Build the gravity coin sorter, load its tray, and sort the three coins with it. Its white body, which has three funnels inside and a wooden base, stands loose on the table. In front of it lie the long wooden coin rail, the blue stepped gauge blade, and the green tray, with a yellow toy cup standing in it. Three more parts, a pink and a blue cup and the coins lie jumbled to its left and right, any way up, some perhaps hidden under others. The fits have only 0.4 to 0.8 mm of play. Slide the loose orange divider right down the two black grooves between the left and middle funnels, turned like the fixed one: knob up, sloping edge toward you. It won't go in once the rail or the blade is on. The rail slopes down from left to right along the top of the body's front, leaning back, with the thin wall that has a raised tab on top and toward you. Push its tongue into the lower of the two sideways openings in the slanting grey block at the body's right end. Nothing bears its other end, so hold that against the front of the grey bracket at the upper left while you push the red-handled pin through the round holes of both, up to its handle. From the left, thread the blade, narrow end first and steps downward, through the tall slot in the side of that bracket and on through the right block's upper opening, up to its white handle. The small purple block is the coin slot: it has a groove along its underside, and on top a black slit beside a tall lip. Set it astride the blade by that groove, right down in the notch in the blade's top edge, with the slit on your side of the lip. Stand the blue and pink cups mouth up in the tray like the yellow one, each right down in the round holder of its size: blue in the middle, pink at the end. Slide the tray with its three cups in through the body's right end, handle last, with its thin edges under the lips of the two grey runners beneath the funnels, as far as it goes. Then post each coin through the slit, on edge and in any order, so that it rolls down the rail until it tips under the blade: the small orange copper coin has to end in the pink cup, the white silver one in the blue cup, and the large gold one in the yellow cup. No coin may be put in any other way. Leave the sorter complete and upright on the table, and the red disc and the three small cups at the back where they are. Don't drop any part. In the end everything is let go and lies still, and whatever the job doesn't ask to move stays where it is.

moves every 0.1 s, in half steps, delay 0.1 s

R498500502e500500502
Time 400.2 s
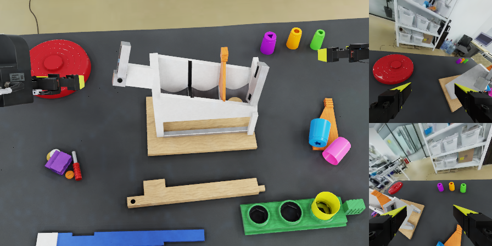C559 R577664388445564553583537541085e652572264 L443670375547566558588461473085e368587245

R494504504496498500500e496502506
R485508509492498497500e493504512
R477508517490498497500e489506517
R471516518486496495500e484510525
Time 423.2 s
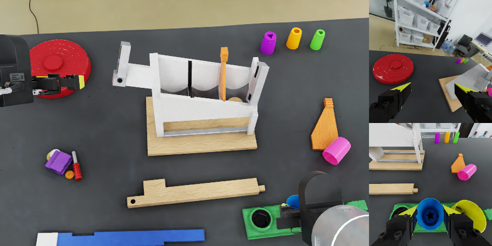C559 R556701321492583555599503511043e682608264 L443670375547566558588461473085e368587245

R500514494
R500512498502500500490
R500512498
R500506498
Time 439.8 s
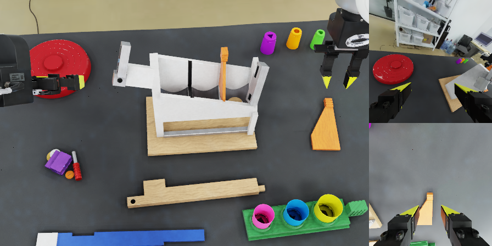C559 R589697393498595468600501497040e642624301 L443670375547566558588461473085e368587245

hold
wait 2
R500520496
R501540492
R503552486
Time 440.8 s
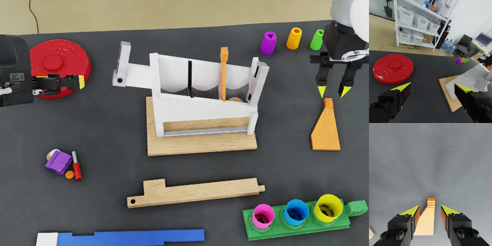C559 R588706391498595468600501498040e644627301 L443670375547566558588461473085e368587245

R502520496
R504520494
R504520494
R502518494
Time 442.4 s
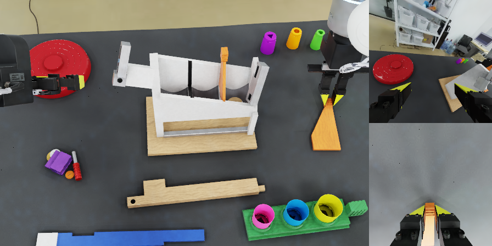C559 R588712390498595468600501497017e646630301 L443670375547566558588461473085e368587245

hold
R500480498
R498458496500498500490
R477430488509490509490
R453410479519482517490
R433404454526470528490
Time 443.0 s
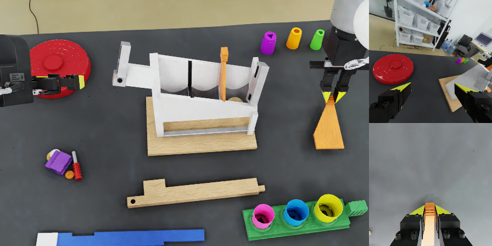C559 R588707389497595469600502499017e648627300 L443670375547566558588461473085e368587245

R424410437530462532490
R421414425532460532490
R419416423532460532490
R419418427532460532490
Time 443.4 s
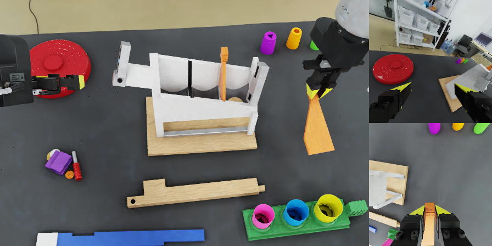C559 R572689380482597487594521525017e663622289 L443670375547566558588461473085e368587245

R418418431532460532490
R415418444532460532490
R413418458532462532490
R409418476530462534490
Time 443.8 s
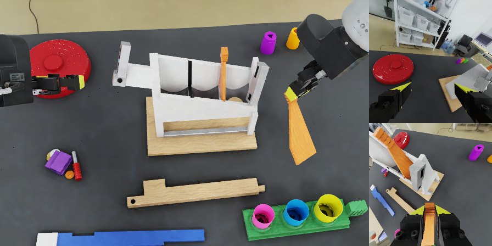C559 R553671368458591502573532561017e673623281 L443670375547566558588461473085e368587245

R406420490530460534490
R405420512530462534490
R402420526530462536490
R399418540528464536490
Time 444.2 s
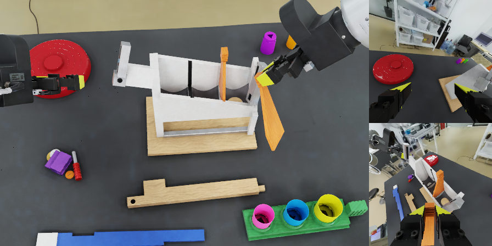C559 R536655368437578506544528585017e672630284 L443670375547566558588461473085e368587245

R395414545528464536490
R393410549528462536490
R393410549526462538490
R405420544522470533490
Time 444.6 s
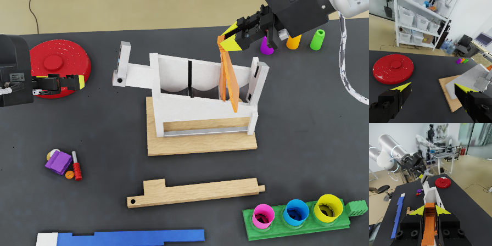C559 R517640376420560501512514598017e659640294 L443670375547566558588461473085e368587245

R417432539518476527490
R442462522511482519490
R463486512503490512490
R482510505502496506490
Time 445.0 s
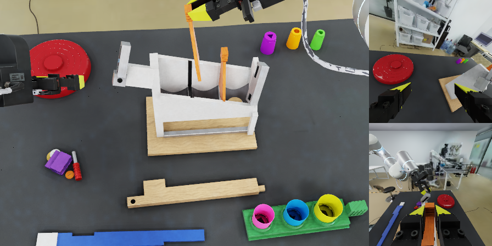C559 R505631382412547494495502600017e646645302 L443670375547566558588461473085e368587245

R490522501
R496516500
R498510500
hold
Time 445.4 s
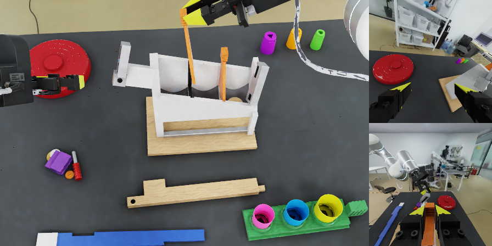C559 R503634383411545493493502600017e644648303 L443670375547566558588461473085e368587245

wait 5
R498502498
R500508498
R496508498
R494508500
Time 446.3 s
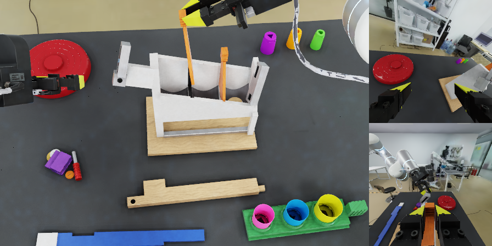C559 R502634382411545493493501600017e644649303 L443670375547566558588461473085e368587245

R496504500
R500502500498500502490
R504504500498500506490
R506504500497500508490
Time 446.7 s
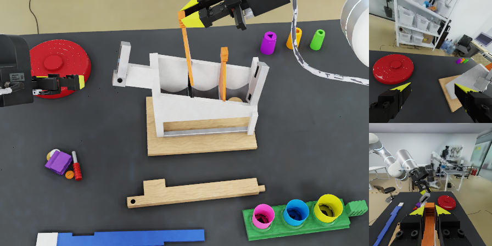C559 R502635383411544493493501600017e644650303 L443670375547566558588461473085e368587245

R510506499497500508490
R510508499499500508490
R510506501499500508490
R510504499499500508490
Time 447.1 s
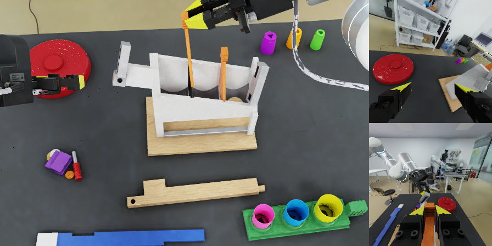C559 R504636383408540493493501600017e646653302 L443670375547566558588461473085e368587245

R510504499499500508490
R512504499499500508490
R508502501
R504500500
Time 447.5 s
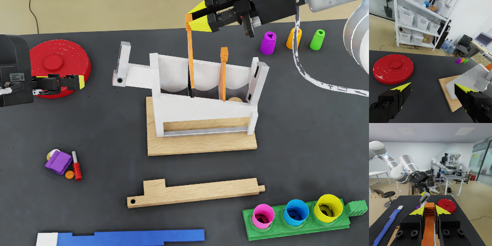C559 R505637383407535493493501600017e647657300 L443670375547566558588461473085e368587245

hold
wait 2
R504504500502500502490
R504512498506500504490
R504522498
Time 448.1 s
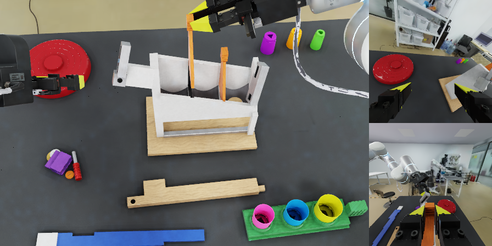C559 R506637383406534493493499600017e648658300 L443670375547566558588461473085e368587245

R502528498502500502490
R502528500
R500528500
R500524500
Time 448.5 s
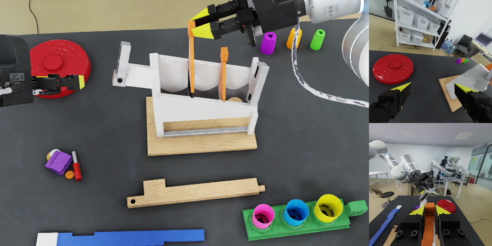C559 R506641382406532494493497600017e649661299 L443670375547566558588461473085e368587245

R500514500
R500512500
R500514500
R500514500
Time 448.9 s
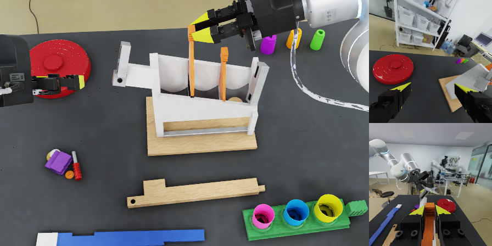C559 R506643382406532494493497600017e649663299 L443670375547566558588461473085e368587245

R500516500
R500516500
R498514500
R498510500
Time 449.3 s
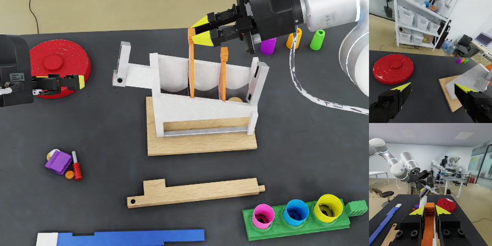C559 R506645382405532494493497600017e649664298 L443670375547566558588461473085e368587245

R500506500
R500504500
R500504500
hold
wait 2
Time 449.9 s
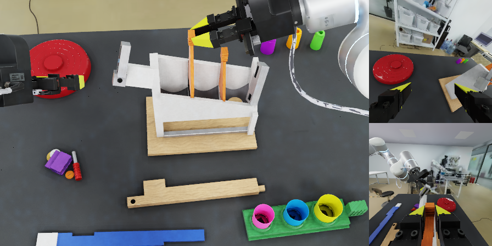C559 R506646382406532494493497600017e649664298 L443670375547566558588461473085e368587245

hold
R500506500
R500510502498500500490
R500516502
R500520502
R500524502
R500524502498500500490
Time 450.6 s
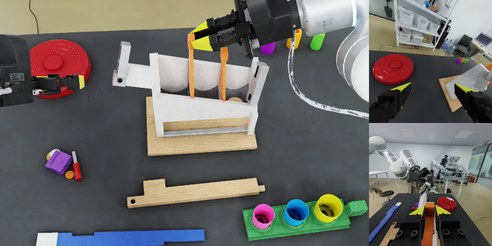C559 R506648383406533494493498600017e649665298 L443670375547566558588461473085e368587245

R500516502
R500512502
R500512500
R500514502
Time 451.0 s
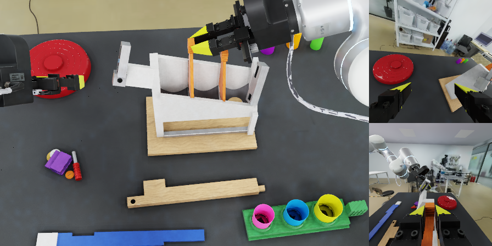C559 R506652383406533493493499600017e649667298 L443670375547566558588461473085e368587245

R500514502
R500518502
R500520502
R500516500
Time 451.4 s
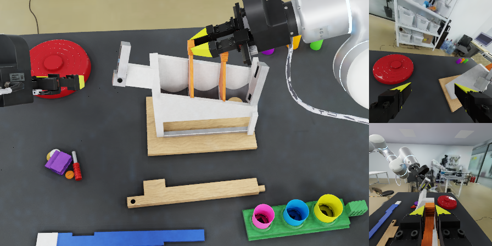C559 R506653383406532494493498600017e649668297 L443670375547566558588461473085e368587245

R500508500
hold
hold
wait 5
R500502500498502500516
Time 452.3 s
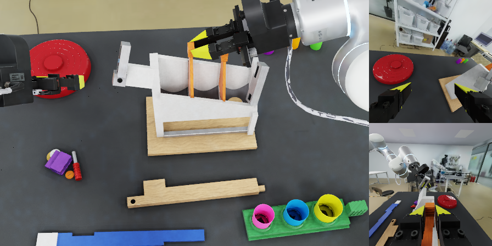C559 R506655383406532494493499600017e649668297 L443670375547566558588461473085e368587245

R500502500498500500515
R500500500500500500511
R500492502
R500492502
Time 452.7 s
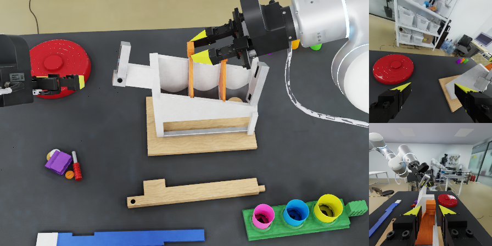C559 R506656383406533494493500600030e649668297 L443670375547566558588461473085e368587245

R500494500
R500496500
hold
hold
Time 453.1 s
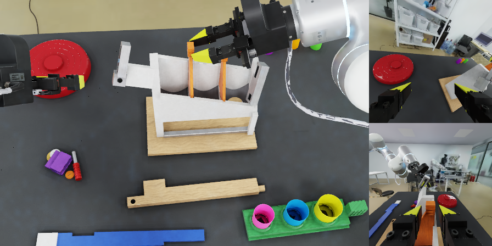C559 R506656383406533494493500600031e649668297 L443670375547566558588461473085e368587245

hold
R516488501 L501516486494494506460
R532476502 L500532470489488511460
R550472499 L501548456485484519465
R561476494500502498500 L498562446481478521484
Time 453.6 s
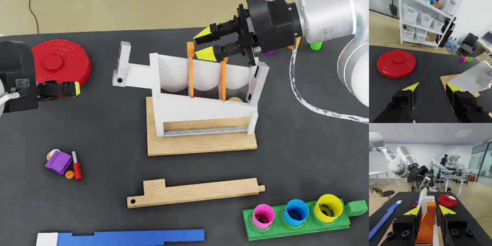C559 R509653383406533493493499600031e651667296 L444674372541571557591463481047e373582245

R573484483500504494500 L494572437478476527494
R582486473501506492500 L491580429476474531500
R597492460501508490500 L489584425474474534500
R609500453501508488500 L489584423472474534500
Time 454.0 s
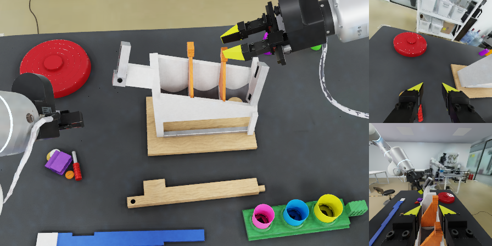C559 R522649379407536496496500600031e662665290 L445687359519585550596474506037e393569247

R620506450501510486500 L490572433476478532500
R624510450499512484500 L494562441480482529500
R624516450499512482500 L495546454485488521500
R625518452499514482500 L496534466489492515500
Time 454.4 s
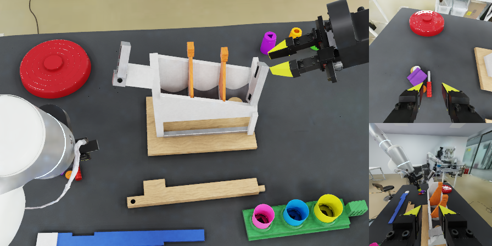C559 R544650369410544502503501600031e679661275 L444700347496593537597494525037e419560250

R621522458499514480500 L497516484493494508500
R619524462501514480500 L499508492
R602526471501512484500
R588530478499512486500
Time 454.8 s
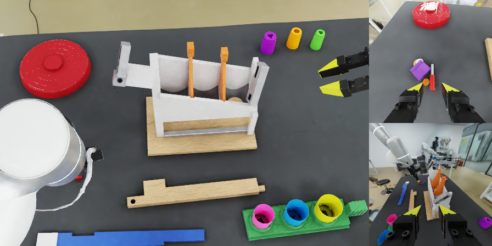C559 R566654361417555510512500599031e692655259 L444703343491594533596500528037e427559250

R565530486497508488500
R549526491499506490500
R526514498500504494500
R510506499
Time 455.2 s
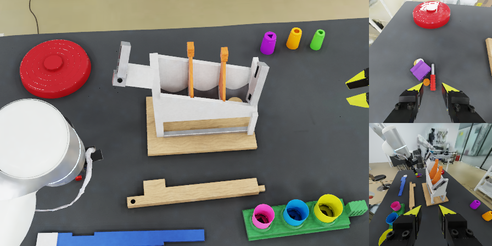C559 R577658359422561513517500599031e697651249 L444703343490594533596500528037e427559250

R502502498
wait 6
L500516504
L500528506
L498534504
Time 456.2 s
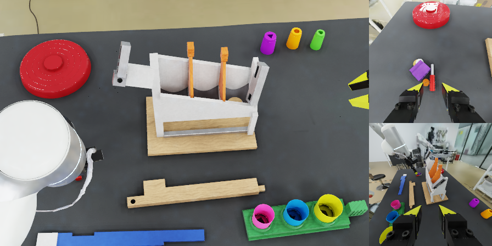C559 R578659359422561514517500598031e698651248 L444704344491594533596500528037e427559251

L500522504
L500516504
L500516506
L500516506
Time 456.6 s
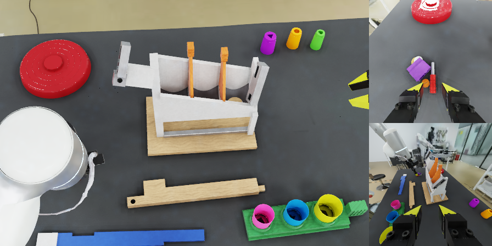C559 R578659359422561514517500598031e698651248 L444709344490594533596500528037e428562255

L500514504
L502512504
L502512504
L500512504
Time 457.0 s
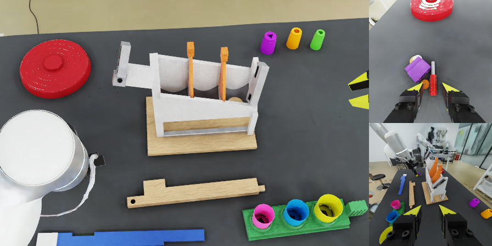C559 R578659359422561514517500598031e698651248 L444712344490594533596500528037e429564258

L500512504
L500508504
L502504504
L502500502500500500469
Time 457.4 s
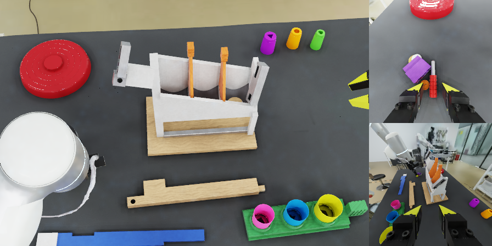C559 R578659359422561514517500598031e698651248 L443713345490594533596500528037e429565259

L502500502500500500469
L500502500500500500483
L500502500500500500493
L500500500500500500493
